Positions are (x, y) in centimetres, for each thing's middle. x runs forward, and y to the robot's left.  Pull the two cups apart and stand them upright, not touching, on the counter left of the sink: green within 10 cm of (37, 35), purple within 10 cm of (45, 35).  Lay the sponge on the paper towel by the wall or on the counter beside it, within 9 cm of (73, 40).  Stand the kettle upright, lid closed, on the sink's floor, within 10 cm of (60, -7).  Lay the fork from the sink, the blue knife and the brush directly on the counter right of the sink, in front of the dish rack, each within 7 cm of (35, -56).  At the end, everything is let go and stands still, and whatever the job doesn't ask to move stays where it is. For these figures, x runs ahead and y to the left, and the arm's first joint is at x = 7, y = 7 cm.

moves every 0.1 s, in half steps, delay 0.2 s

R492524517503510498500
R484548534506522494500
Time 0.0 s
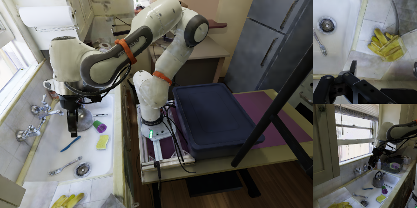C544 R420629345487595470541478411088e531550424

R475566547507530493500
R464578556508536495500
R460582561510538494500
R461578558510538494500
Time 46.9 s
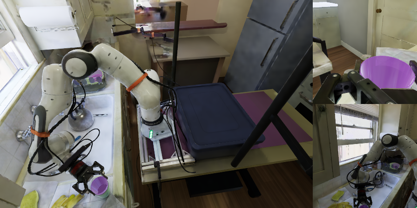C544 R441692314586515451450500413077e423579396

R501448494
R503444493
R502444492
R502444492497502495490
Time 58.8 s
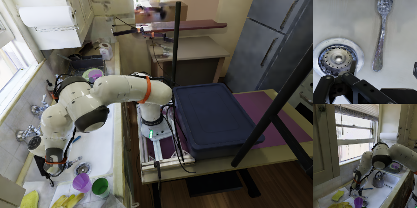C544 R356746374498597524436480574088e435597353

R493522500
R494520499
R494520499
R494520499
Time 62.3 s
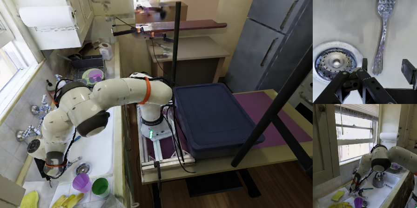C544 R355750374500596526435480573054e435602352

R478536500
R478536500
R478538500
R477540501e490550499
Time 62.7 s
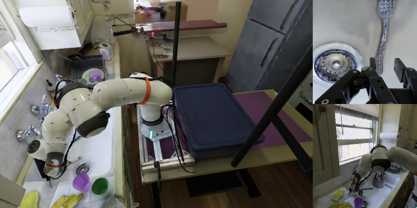C544 R355751374500596527435480573036e435603352

R477538501e490548499
R478538502
R475538506
R475534506
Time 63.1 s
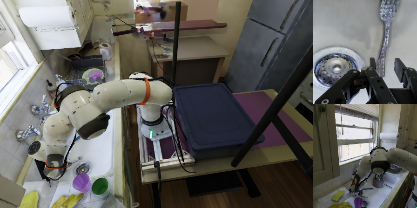C544 R354753373500597526436480574036e434606351

R477536508
R477536508
R478534507
R478536507
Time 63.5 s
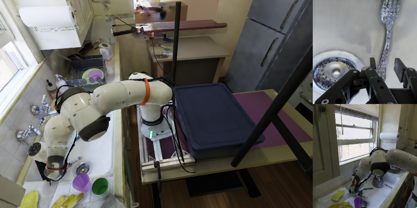C544 R354755373500596526436480574036e434608351

R480538506
R482536505
R482536505
R483534504
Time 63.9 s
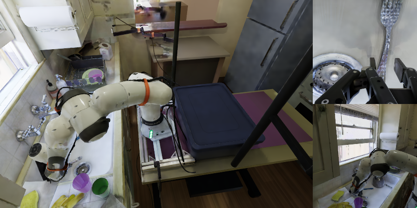C544 R353757374500596527436479574036e434610351

R485534502
R485534502
R486534500e494540502
R486534500e495540503
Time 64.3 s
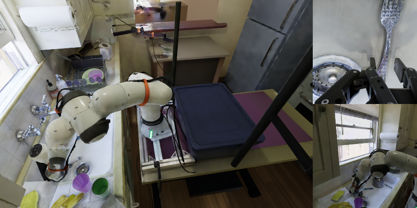C544 R353759374500596527435479573036e433612351

R484534501
R485532502
R484530505
R484530505
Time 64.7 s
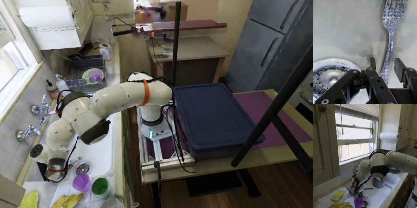C544 R353761374500596526436480574036e433613351

R484530505
R484534505
R484536505
R484538505
R484542505
R484544505
R500500500500500500500
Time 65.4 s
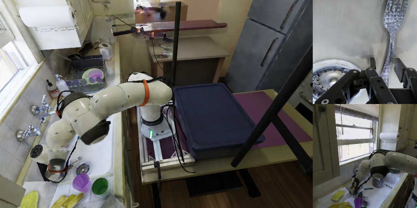C544 R353761374500596526436480574036e433614351

hold
hold
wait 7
R498498501500500500464
R500498500500500500464
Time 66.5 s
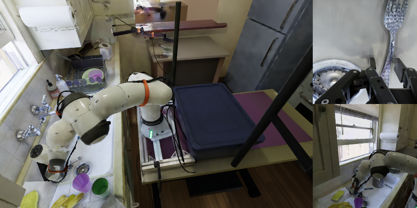C544 R353761373500597526436480574036e433614351

R500500500500500500466
R500500500500500500475
R500500500500500500485
R500500500500500500489
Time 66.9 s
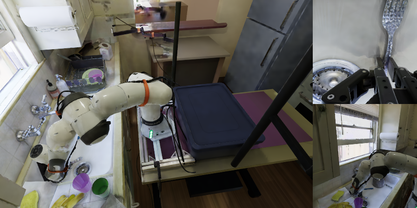C544 R353761374500596526436480574013e433614351

R500500500500500500489
R500500500500500500489
R505464508498494501490
R511428517498488504490
R525394536494480506490
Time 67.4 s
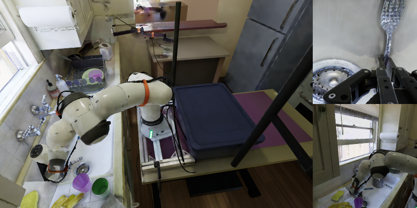C544 R353761374500596526436480574010e433613351

R539372551491476508490
R563368569489472509490
R580372582488468508490
R595382589487466506490
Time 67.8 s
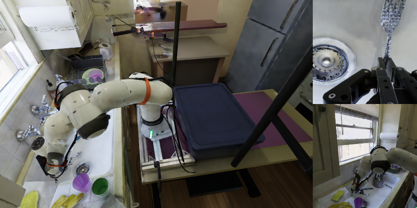C544 R354749379495597525429479568010e435602352

R598392591487464506490
R586406583487468506490
R571416574487472506490
R557424563487474506490
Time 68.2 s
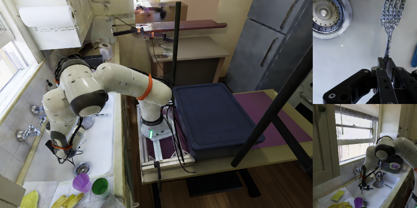C544 R367735394490597521419480555010e437582362

R534440542490480506490
R528444544493480507490
R527446549495478508490
R530446559495476508490
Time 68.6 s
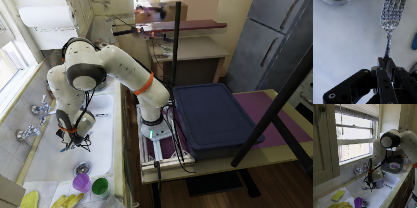C544 R378726405488598515414482547010e437568378

R521454551495480508490
R519454559495480508490
R516452566498478508490
R520452573498476508490
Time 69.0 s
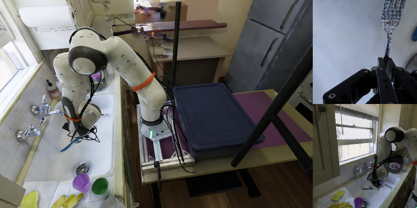C544 R384722413487598512409483539010e439561390

R514460560498480508490
R513460565500480507490
R510460572500478507490
R513460580501476509490
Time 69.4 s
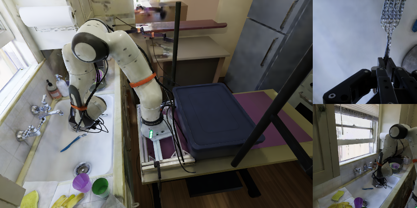C544 R389717423485598510406483529010e442557402

R506466565501482509490
R507468574503482508490
R503470576504480507490
R503472583504478507490
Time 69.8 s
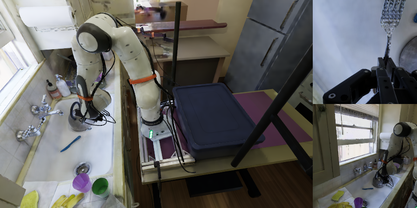C544 R393714433484598508404483520010e446553412

R500476571504482507490
R500478578504482507490
R498480582505480508490
R499480591505478508490
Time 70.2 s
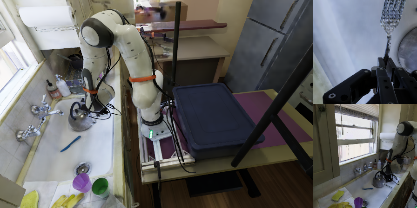C544 R396712444483598508402482510010e451552420

R494482577505484508490
R490484585507484507490
R485486588508482509490
R481486597508478509490
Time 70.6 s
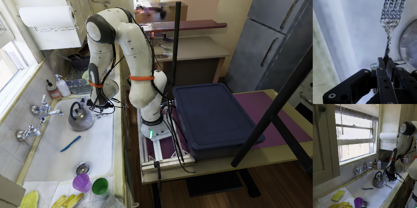C544 R400710455481598508402481501010e455551427

R482490583505484508490
R484494591505484508490
R485500592505482508490
R486504601505480508490
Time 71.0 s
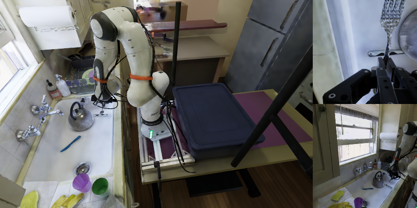C544 R401708467479597510403479491010e459551433

R486506587504486507490
R487508591503486505490
R485508592502486506490
R484506602503484508490
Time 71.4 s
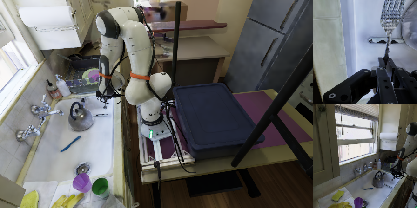C544 R402707479476596511404478482010e463552441

R484506591503488508490
R487508596503488508490
R487508596501486509490
R486506604501486509490
